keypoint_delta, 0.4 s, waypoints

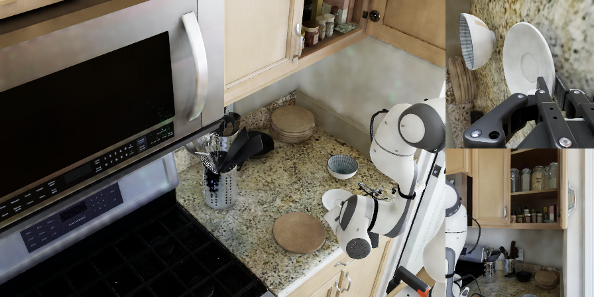R 407 1330 1220, 9 50 86, -5 86 -50, 17. Camera 1353, 0 65 76, 100 0 0

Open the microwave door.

R495446461499506497500498501
